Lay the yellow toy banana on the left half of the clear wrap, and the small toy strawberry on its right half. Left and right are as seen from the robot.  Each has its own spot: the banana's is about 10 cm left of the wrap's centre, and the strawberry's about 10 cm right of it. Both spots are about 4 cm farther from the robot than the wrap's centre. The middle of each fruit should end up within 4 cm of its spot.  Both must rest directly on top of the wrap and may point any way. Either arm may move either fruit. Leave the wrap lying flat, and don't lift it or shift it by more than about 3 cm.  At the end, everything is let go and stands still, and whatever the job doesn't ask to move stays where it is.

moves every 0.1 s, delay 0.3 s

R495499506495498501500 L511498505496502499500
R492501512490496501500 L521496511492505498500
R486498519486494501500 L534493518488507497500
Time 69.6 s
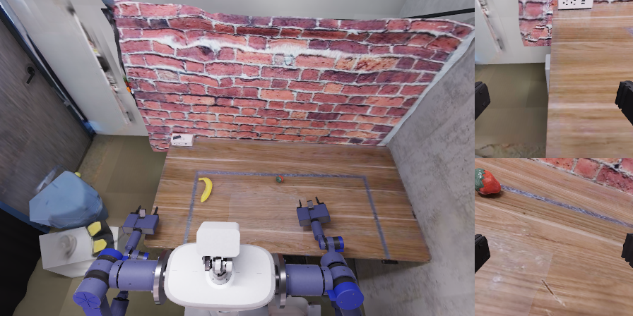C555 R600811397504539592596472508082e619812252 L386811386504538592600503495082e380803235

R482498523482493502500 L542492522484508497500
R479496528480493502500 L548491526482508498500
R477497530478494501500 L553491528480507498500
R475497532477494500500 L557492530479506499500
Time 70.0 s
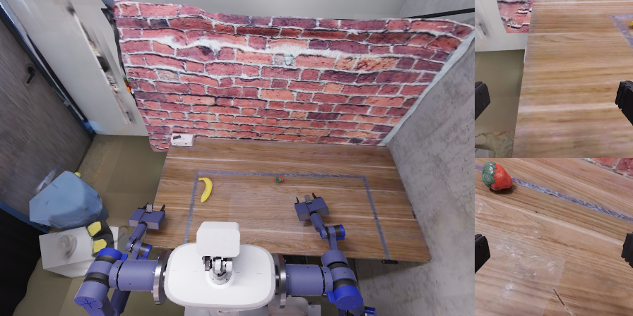C555 R596810403497554584595476519082e624814271 L398811391512553584599499487082e377811253

R473498533475494499500 L558493531478506501500
R474500532475496498500 L558496530477505503500
R472500532476496497500 L559497530477503504500
R474504529477497495500 L555500527479502505500
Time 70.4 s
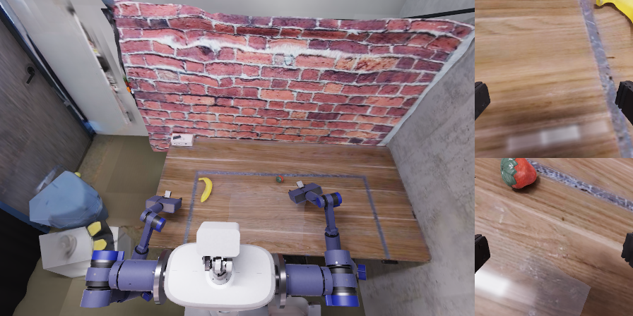C555 R587811416489579560593486534082e623810313 L420811401518577561598493480082e387819302

R476502528478498495500 L553502526481502506500
R478505523480498495500 L546503522483501506500
R480503521483498494500 L542503519485501506500
R484501516488499496500 L532503515489501505500
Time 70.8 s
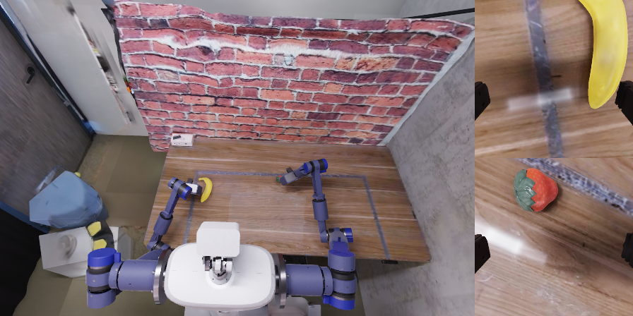C555 R577812430492596528591495542082e611795346 L444813412512594531598494479082e409807336

R487502511491499497500 L524501511492501504500
R492501505495499499500 L513499505497500502500
R496501499 L505498501e497497505
R499502498 L502500499e495499503
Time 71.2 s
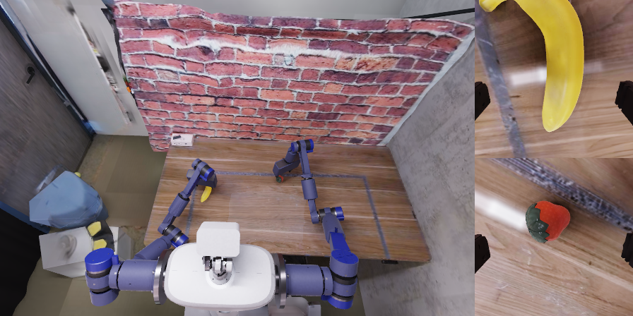C555 R570813438499600506590498544082e600780361 L459815419502599511598500480082e421793350

R499502499
R498502499 L502500499
R498502498 L502499500
hold
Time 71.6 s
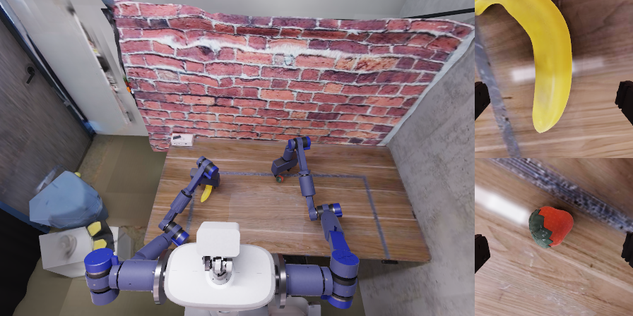C555 R569813439500600503589498545082e598777364 L462815420501600509598501480082e422790352

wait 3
R498508496 L501509499
R496517493 L502519498
R498523496 L500524499
R500525499 L500525501500499500500
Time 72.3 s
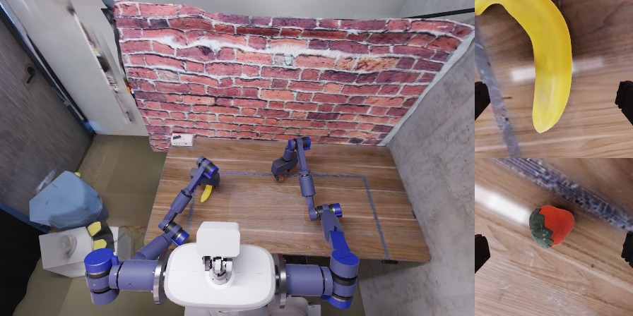C555 R569814439500600503589499545082e598778363 L462815420501600509598501480082e422791352

R500523500500500500493 L500522501500499500493
R500520500500500500493 L500518501499500500493e491504499
R500513500500500500490 L499512501499500500483e492502501
R500507500500500500492 L498507501500500500485
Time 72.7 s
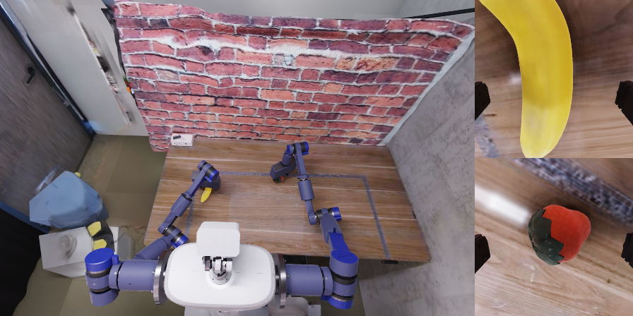C555 R568823438499600503589500545081e598782360 L463824420502600509598500480081e421794349

R500503500500500500460 L500503500500500500460
R500501500500500499460 L500501500500500500460
R500500500500500499460 L500500500500500500460
R500500500500500500460 L500500500500500500464
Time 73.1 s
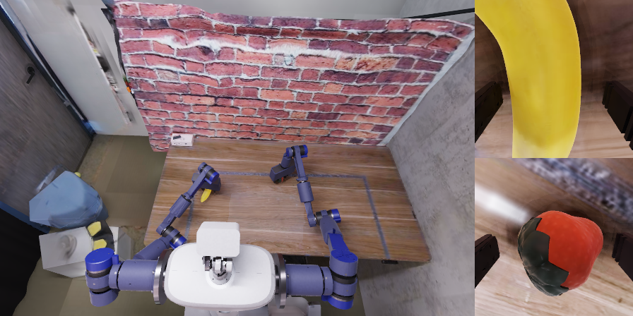C555 R568828438499600503589500545064e597784359 L462829420502600508598500480059e419795349

R500500500500500500460 L500500500500500500465
R500500500500500500460 L500500500500500500466
R500490499 L502486499500500500466
R500479497 L504472498
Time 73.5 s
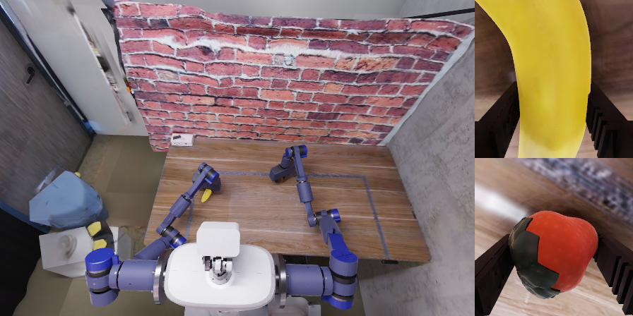C555 R568828438500600503589499545046e597784359 L462829420502600508598500480035e419795349

R500473487 L520467492501504500490
R501472477 L536469484501509500490
R502479466 L548478478500511500490
R502488457 L554487475500511500490e522487500
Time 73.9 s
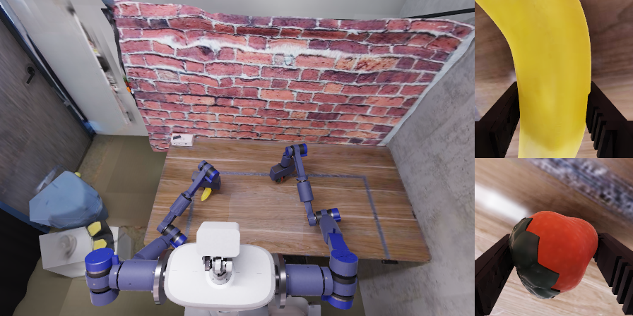C555 R568823436500600503589499545046e598784359 L464823419501600509598500480035e421793350

R502496453 L557494473500512500490e520487499
R502499453e520518480 L557498472500512500490
R502502455e523515480 L555501474500511500490
R503505457 L552503475500511500490
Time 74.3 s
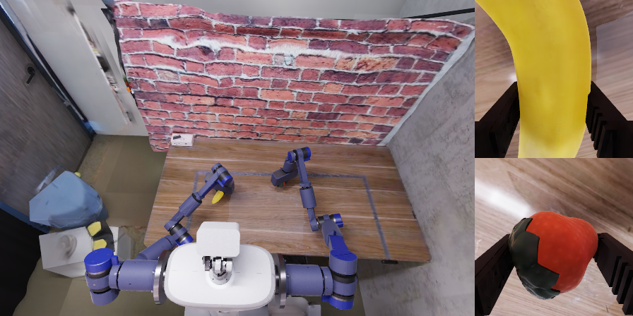C555 R568815420500600503589499545046e602789354 L484815409502600508593501464035e431787349

R502509461 L547508477500510500490e516487498
R501513465 L543512479500509500490e511487501
R502518474e523507482 L532518485500507500490
R501522484e526502486 L522523489500506500490
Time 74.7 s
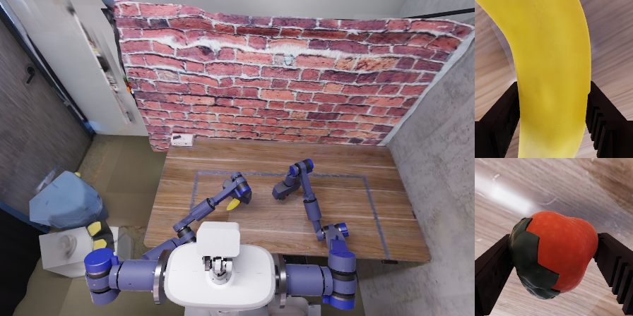C555 R568816401500600503589499545046e609796345 L507816397504600508586501449035e441782346

R502520491 L513524493500504500490
R501517496 L506521497e494501505
R500511498 L502514499e491498510
R500507499e514493502 L499508501
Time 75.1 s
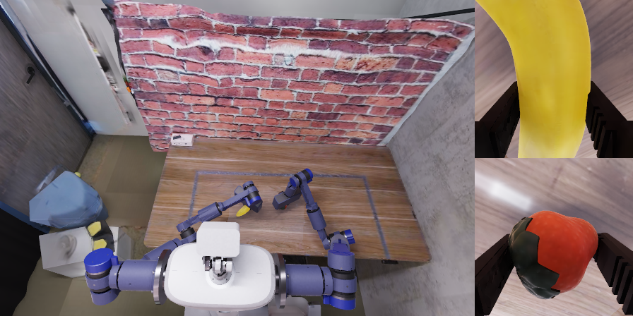C555 R568823392500600503589499545046e616800337 L519824391505600508581501441035e445780345

R500503500e513492504 L500503500
hold
hold
hold
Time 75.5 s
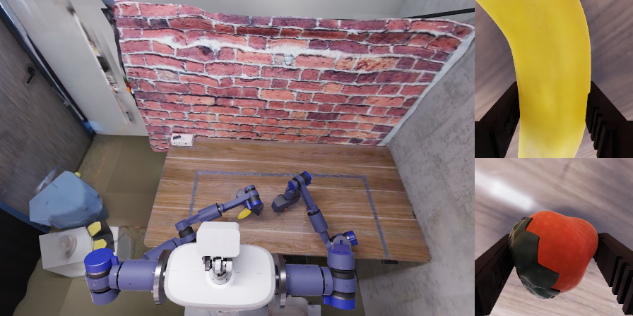C555 R568828391500600503589499545046e619800335 L521829390505600508580501440035e443780346

R500500500500500500537 L499500500500500500540
R500499500500500500537 L499500500500500500540
R500496500500500500530 L500497500500500500540
R500494500500500500513e512489508 L500493500500500500524e495492511
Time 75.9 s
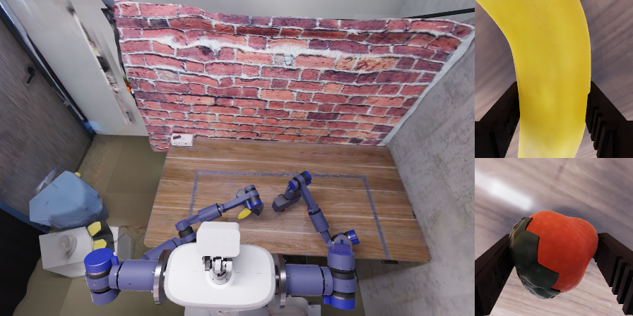C555 R568828391500600503589499545049e620799336 L521829390505600508580501440038e443780346

R501484500e515484512 L499483499500500500507e492490515
R503474500501500501500 L497474500501500500500
R502467501506500503500 L497467501505500496500
R503463501509500505500e521484506 L496463501509500494500
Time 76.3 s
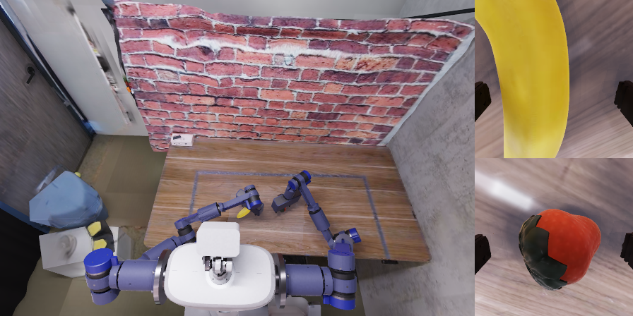C555 R568826390500600502589499545081e622797337 L521827389505600507580500440081e442779348

R507468501508500505500e528481505 L493470502508500495500e481501512
R510474502507500503500 L493476503506500496500e481498514
R505487501504500502500 L494487503504500498500
R501497500e506496500 L498497501
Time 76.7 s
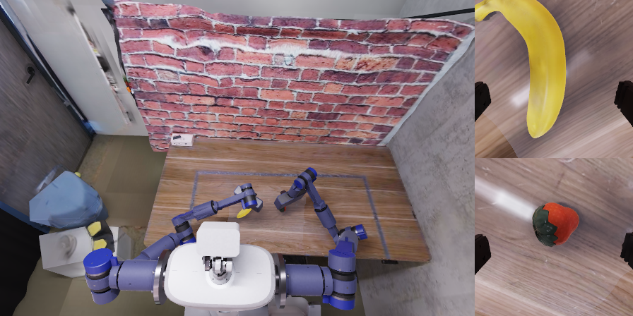C555 R569812390494599511589500545081e628792340 L520813390511598515580500440081e438778352

Re504496501
hold
hold
hold
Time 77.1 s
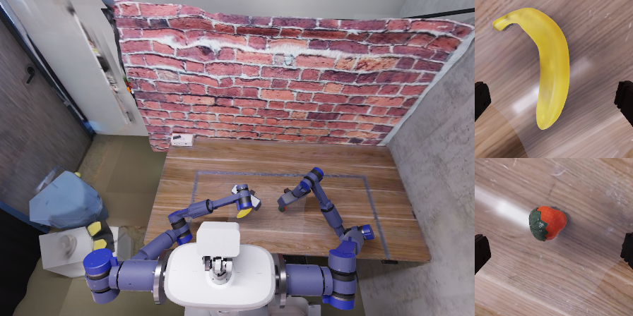C555 R571807391492598516589500545081e633788340 L519808391514597520580500440081e434778355

hold
hold
hold
hold
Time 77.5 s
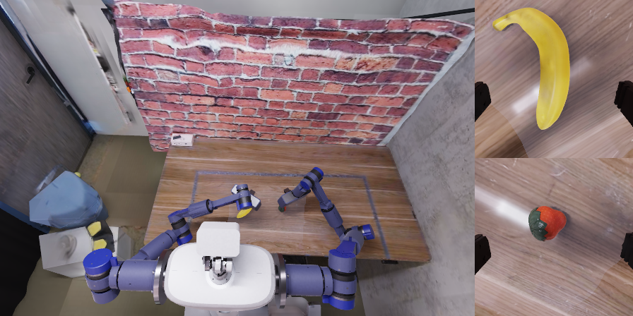C555 R571807391492598516589500545081e633788340 L519808391514597520580500440081e434778355

hold
hold
hold
hold
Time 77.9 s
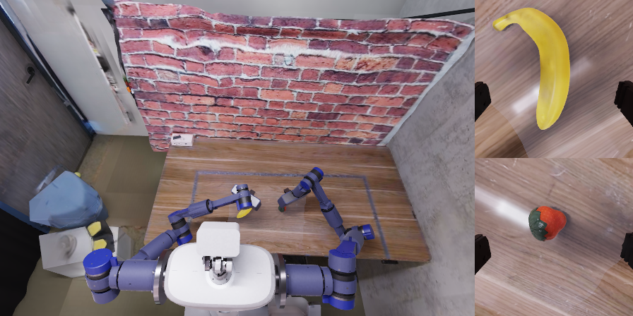C555 R571807391492598516589500545081e633788340 L519808391514597520580500440081e434778355

hold
hold
hold
hold
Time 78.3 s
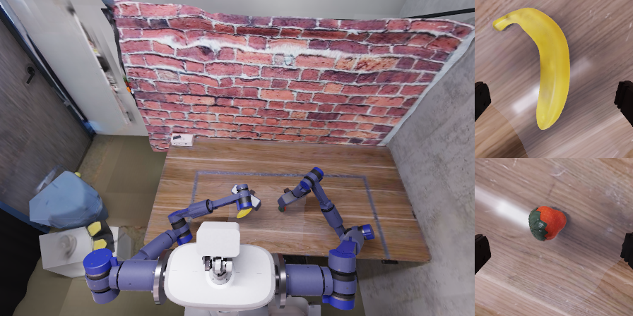C555 R571807391492598516589500545081e633788340 L519808391514597520580500440081e434778355

done
